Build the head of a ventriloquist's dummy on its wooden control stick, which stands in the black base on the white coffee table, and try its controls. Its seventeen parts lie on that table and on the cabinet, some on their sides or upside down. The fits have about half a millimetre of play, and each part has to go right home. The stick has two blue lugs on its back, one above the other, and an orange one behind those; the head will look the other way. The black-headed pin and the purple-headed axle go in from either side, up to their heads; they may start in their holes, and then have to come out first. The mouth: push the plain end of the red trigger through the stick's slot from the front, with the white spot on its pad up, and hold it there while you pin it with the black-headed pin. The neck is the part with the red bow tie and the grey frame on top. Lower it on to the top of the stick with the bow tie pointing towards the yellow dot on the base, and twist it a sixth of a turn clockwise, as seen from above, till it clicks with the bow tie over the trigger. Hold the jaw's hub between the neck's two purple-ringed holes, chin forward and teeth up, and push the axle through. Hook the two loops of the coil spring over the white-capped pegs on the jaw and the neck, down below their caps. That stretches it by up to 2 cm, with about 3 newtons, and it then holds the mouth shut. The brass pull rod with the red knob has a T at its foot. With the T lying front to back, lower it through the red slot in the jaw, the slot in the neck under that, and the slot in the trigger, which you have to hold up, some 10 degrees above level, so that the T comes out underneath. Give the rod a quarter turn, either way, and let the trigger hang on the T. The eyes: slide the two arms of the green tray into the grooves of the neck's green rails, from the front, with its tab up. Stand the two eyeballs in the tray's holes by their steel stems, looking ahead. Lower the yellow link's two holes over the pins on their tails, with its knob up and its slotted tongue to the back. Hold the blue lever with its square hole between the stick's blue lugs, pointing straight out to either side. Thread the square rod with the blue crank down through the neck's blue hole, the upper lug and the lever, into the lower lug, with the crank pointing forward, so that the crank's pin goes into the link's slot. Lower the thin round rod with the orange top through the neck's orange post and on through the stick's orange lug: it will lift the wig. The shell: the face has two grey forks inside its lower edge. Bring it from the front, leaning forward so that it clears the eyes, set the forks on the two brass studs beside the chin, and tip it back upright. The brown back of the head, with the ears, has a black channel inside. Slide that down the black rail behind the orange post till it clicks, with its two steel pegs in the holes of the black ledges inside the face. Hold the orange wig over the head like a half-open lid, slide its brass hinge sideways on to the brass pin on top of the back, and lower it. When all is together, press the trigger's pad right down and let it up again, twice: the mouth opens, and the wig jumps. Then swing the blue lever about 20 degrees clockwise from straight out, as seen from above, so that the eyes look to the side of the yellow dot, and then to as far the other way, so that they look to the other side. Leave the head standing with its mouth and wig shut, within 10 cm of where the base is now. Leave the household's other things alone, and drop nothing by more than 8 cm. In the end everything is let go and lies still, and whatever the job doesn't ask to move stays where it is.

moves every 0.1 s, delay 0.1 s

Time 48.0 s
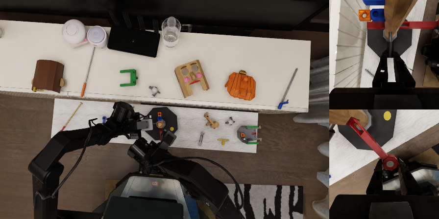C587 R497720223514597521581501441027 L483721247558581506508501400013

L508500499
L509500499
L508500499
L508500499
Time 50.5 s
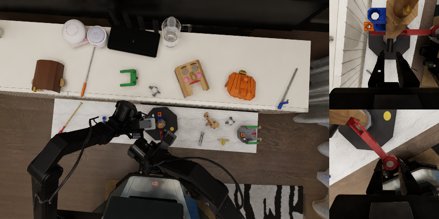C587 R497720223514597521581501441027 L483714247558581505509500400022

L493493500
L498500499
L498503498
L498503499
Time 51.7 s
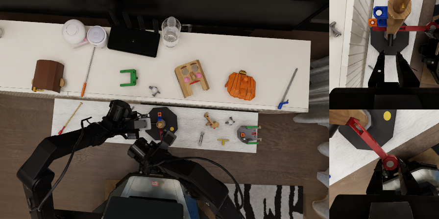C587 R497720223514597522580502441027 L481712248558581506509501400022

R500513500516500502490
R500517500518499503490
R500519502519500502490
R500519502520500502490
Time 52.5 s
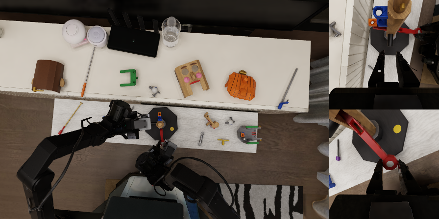C587 R497732226510577563580531449027 L481712248558581506509501400022

R500510501508500501514
R501506499502500501511
R501502499500500500509
hold
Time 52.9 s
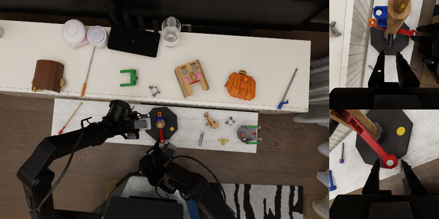C587 R497734227509570571580538453036 L481712248558581506509501400022

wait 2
R500494494
R498488489
R497481483500499500500
R494475480500497500500
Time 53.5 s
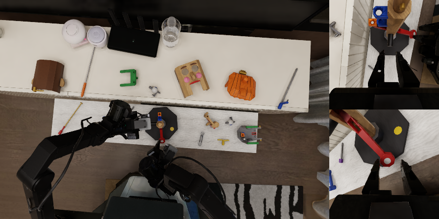C587 R497733225510570571579538452036 L481712248558581506509501400022

R496482492497491496500
R498491506494486493500
R502496514493485493506
R504497515494486493506
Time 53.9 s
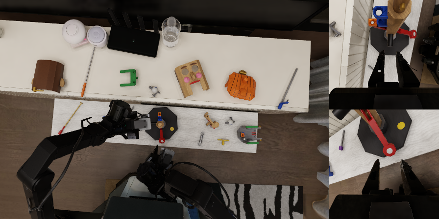C587 R496729222503575566590527465038 L481712248558581506509501400022

R504496513494485493506
R503497511494485494500
R505497510494485494505
R506498508494484493500
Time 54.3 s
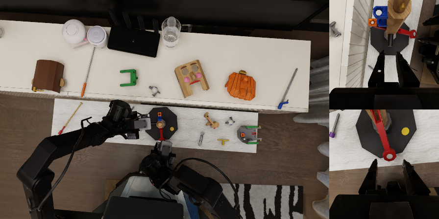C587 R497729224497580559597516483044 L481712248558581506509501400022

R507499505494484493505
R507499503494484494500
R508500500494484494505
R510501498494484494500
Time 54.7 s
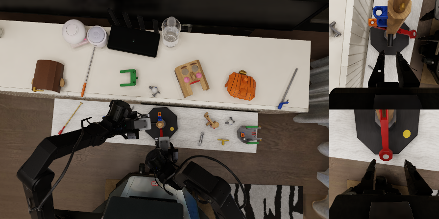C587 R500730224491587549599504510050 L481712248558581506509501400022

R512501498493484494507
R514501498493484493506
R516499501494484494507
R516498504494484495500
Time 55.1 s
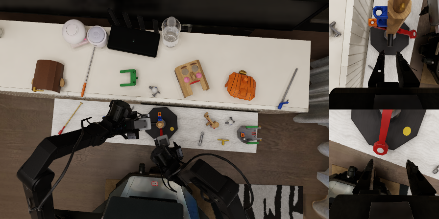C587 R503731223489591539595498531057 L481712248558581506509501400022

R520497507495484495507
R523496509495483496506
R527494512496484497509
R531493514496484496507
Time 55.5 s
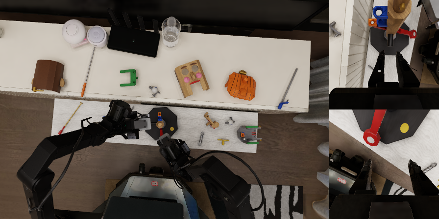C587 R511731223486595528583496556066 L481712248558581506509501400022

R535491516497485497510
R537489518498486498508
R529490517500491498505
R529490517500492498508
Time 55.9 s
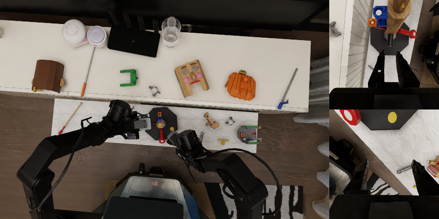C587 R525729228485597519567496574078 L481712248558581506509501400022

R531490516499488499507
R533490516500490499500
R536491516500491499509
R537492514499489499509
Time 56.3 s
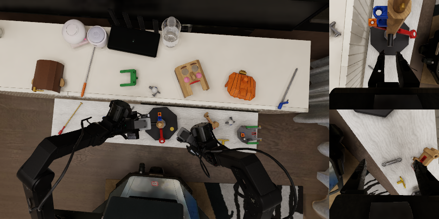C587 R534726231483598514553497585086 L481712248558581506509501400022

R537492513499490499505
R538491512499490500500
R539490510499489501500
R540490510500490500500
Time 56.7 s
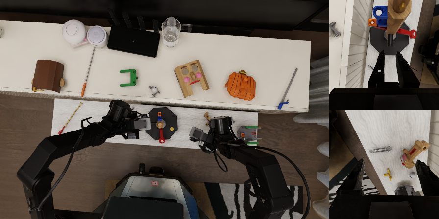C587 R547724234480598508536500593092 L481712248558581506509501400022

R540489509500491500500
R540488507500490501500
R541487506501490502500
R529490505501495501500
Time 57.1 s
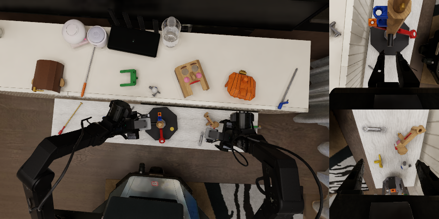C587 R561721236477597503518501598092 L481712248558581506509501400022

R530491504501496501500
R532491502500492503500
R541491502500492503500
R531494502500496502500
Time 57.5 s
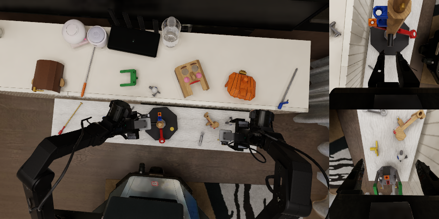C587 R572717237473596501506501600092 L481712248558581506509501400022

R531497499500498503500
R531497498500496505500
R535498498499498504500
R531499499499499504500
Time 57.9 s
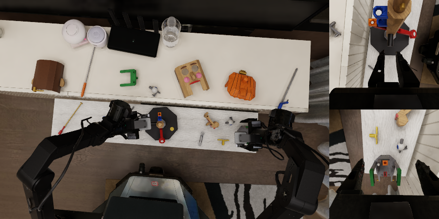C587 R583715236467595499498500600092 L481712248558581506509501400022

R520500499
R516501499500500502500
R513500498
R513500498500500502500
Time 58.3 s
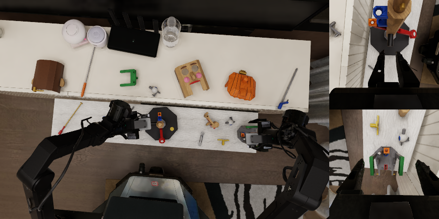C587 R590714236464593499496500600092 L481712248558581506509501400022

R512500499500500502500
R510500499500500502500
R509500499
R508499499500500502500
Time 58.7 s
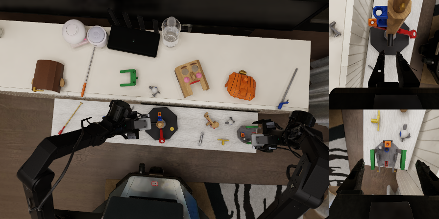C587 R595714235461592499496499600092 L481712248558581506509501400022

R508499499
R507500499
R504500500
hold
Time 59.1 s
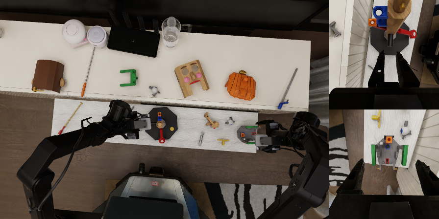C587 R597714235460592499495499600092 L481712248558581506509501400022

hold
hold
R494508500500499502500
R490515500500498503500
R489516499499498502500
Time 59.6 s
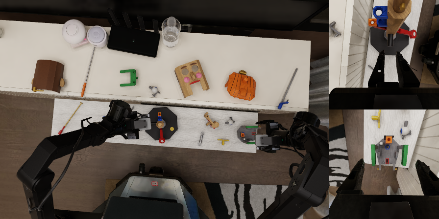C587 R596715235459591499495499600092 L481712248558581506509501400022

R490515498
R492513499
R494511499
R495508498
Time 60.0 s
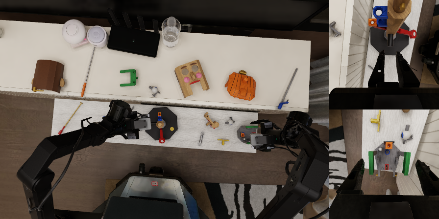C587 R593720235458591498494499600092 L481712248558581506509501400022

R496507498
R496507499
R496508499
R495509498
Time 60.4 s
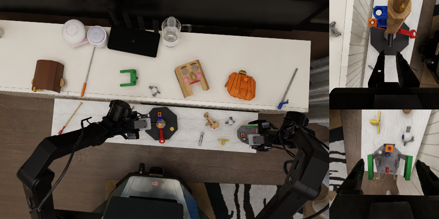C587 R592722235457590499494499600092 L481712248558581506509501400022

R496507498
R497504499499500500460
R499502499499500500460
R499501500500500500460
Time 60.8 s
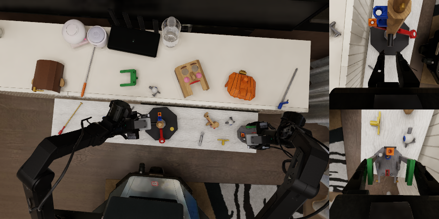C587 R591724235457590498494499600079 L481712248558581506509501400022

R499501499500500500460
R499501499499500500460
R500501500500500500460
hold
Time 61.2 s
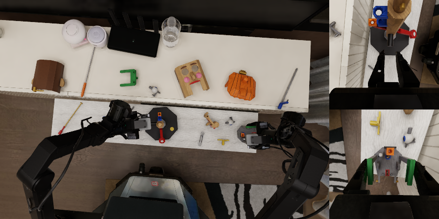C587 R591724235457590498494499600078 L481712248558581506509501400022

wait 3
R501486501 L496492500499501496506
R502471502 L492484500498503491506
R493460509501500499490 L484475502498504487514
R486452520504500497490 L481467504499505484511
R473451527504500496490 L479463504499504483514
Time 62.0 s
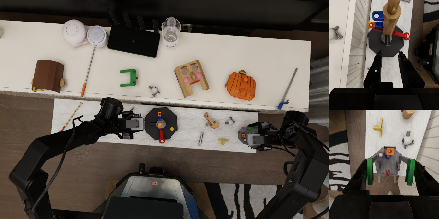C587 R590717235457590496495502600078 L478706247570572499502496400034

R462451531505499496490 L479462502500503483509
R456452531506499496490 L479461501501503482505
R454452528507500497490 L478460500502503482500
R459456521507500498490 L482469500502501487500
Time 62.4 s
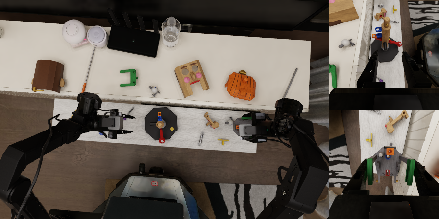C587 R577702245462593499499500600078 L471690247586551493494497400046

R465461516507500499490 L487477500501500492500
R470465513506501500490 L491481499501501493500
R480474509504501500490 L494488499501501495500
R478476508504501500490 L496495501
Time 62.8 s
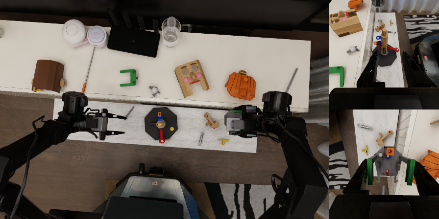C587 R564690251464593506501494600078 L466681247592539493493499400046

R473476508504503500490
R466471509505502501490
R475476507504500501490
R475478506504501502490
